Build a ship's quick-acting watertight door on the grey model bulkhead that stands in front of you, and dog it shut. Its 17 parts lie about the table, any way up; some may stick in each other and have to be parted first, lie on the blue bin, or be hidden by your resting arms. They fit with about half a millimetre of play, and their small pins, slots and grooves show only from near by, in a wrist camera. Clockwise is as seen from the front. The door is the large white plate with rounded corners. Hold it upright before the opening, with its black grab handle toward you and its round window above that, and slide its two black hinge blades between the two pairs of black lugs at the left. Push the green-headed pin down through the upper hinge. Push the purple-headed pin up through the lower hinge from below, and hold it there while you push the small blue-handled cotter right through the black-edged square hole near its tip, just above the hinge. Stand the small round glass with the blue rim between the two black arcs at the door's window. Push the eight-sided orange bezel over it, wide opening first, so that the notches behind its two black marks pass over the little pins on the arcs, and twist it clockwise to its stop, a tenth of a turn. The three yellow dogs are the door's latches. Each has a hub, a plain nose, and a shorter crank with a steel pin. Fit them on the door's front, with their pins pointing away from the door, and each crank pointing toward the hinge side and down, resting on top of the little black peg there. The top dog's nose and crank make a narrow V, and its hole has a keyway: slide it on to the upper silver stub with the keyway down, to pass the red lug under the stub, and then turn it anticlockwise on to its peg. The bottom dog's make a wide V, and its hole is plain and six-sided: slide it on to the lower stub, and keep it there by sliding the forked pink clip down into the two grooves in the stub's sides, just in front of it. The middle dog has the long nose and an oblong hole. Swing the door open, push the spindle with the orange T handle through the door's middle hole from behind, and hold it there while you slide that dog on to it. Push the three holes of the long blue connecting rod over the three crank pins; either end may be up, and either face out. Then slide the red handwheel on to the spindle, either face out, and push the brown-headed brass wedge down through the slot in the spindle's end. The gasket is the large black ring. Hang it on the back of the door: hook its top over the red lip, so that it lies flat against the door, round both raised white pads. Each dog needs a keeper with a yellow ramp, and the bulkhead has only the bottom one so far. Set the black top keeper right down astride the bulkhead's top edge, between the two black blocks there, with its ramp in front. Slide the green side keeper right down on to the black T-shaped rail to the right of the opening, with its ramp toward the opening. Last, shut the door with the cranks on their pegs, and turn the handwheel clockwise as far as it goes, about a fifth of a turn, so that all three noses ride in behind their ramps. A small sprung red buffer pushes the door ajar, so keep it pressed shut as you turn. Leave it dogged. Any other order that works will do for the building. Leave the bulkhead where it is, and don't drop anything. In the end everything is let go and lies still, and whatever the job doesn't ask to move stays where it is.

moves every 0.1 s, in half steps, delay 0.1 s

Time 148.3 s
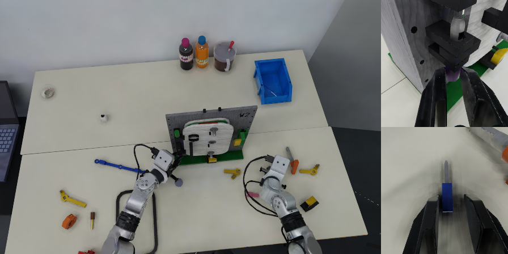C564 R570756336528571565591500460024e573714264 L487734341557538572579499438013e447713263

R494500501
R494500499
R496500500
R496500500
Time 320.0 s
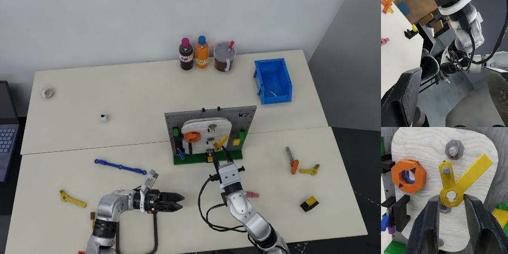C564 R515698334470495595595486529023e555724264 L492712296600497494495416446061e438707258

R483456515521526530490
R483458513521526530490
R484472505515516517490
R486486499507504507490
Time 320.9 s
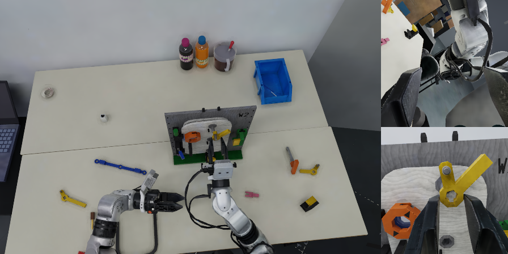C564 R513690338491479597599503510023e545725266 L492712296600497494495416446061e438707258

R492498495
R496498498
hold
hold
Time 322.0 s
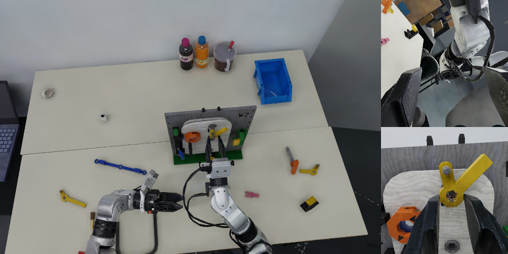C564 R512689339490478597599503511023e544724267 L492712296600497494495416446061e438707258

R504502504
R504502504
hold
hold
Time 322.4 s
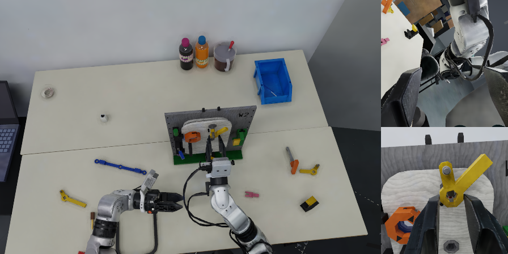C564 R512689339490478597599503511023e544724267 L492712296600497494495416446061e438707258

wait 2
R497500506
R497500512502498500490
R499502510
R500502504
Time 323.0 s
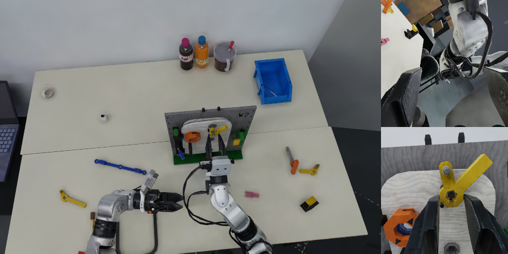C564 R512690341489477597599504512023e544724267 L492712296600497494495416446061e438707258

hold
hold
R501500506
R501500512
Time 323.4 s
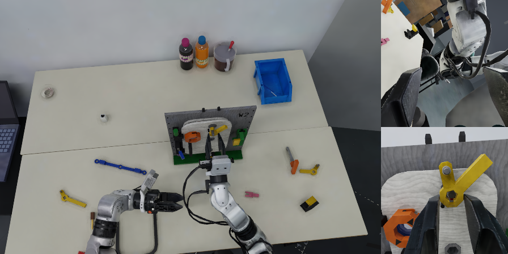C564 R512690341489477597599504512023e544724268 L492712296600497494495416446061e438707258

R499500512
R499500506
hold
hold
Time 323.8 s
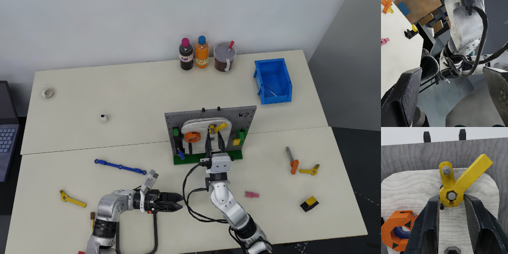C564 R512690342489477597599504512023e544723268 L492712296600497494495416446061e438707258

hold
R499498506
R499498512502498500490
R498500518
R499498516
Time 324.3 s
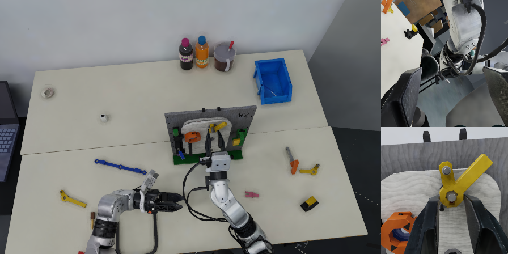C564 R511690344489477597599504512023e543723269 L492712296600497494495416446061e438707258

R499498510
hold
hold
hold
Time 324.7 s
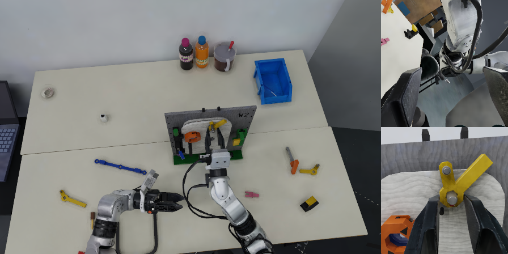C564 R511690345488477597599504513023e544722270 L492712296600497494495416446061e438707258

R500498500504500482490
R502500500507500466490
R502500500508502455490
R500500498506502454490
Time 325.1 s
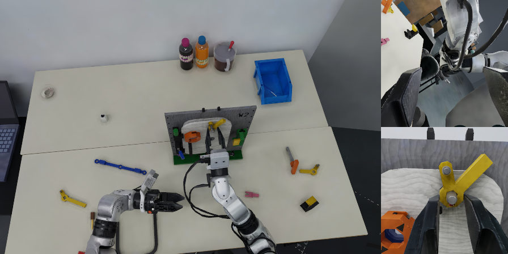C564 R511690345485476596599491514023e546721270 L492712296600497494495416446061e438707258

R500500498506502454490
R500500498506502454490
R500500498506502454490
R502500500504502452490
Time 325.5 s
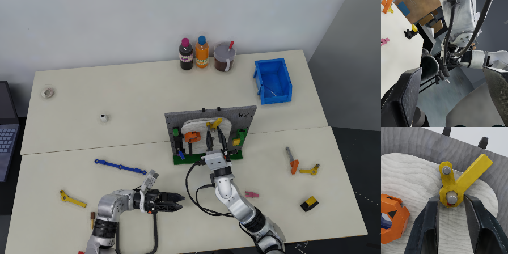C564 R512690345478477595592464512023e552718273 L492712296600497494495416446061e438707258

R502500500504502452490
R504502500504504450490
R506506503504504450490
R506504503504504450490
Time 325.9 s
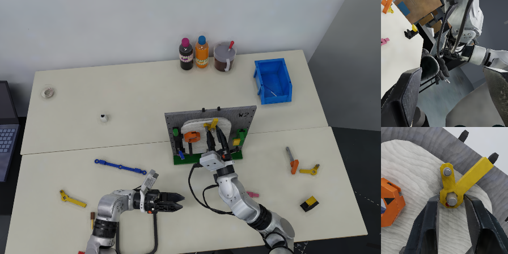C564 R511689345472480594579440511023e557713276 L492712296600497494495416446061e438707258

R508506503504504452490
R504502500506502454490
R504502500506502454490
R504502500506502454490
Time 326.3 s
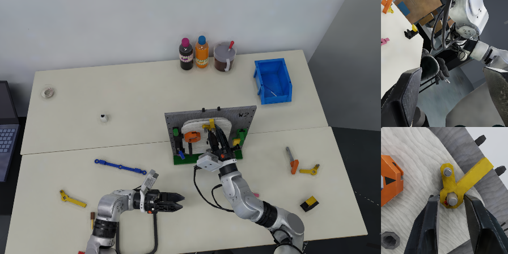C564 R512689345467486594558419508023e562706278 L492712296600497494495416446061e438707258

R504502500504504454490
R504500500506502454490
R504502500504502454490
R506500503506502454490
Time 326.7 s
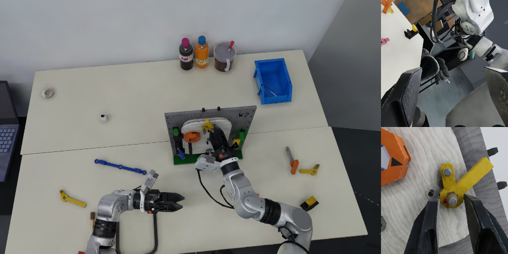C564 R512689345464494593528404505023e565698280 L492712296600497494495416446061e438707258

R504502502506504454490
R506500503506504454490
R508502503506504454490
R510500505506504454490
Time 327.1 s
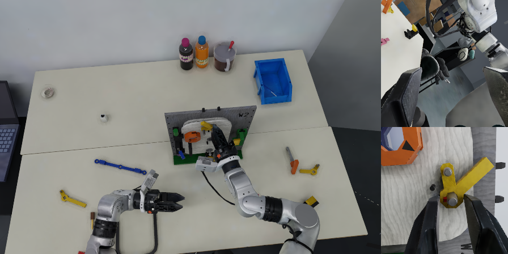C564 R512689345464500593504400502023e566691282 L492712296600497494495416446061e438707258

R508498505506504454490
R510498505506504456490
R510498505506504456490
R508496505508504457490
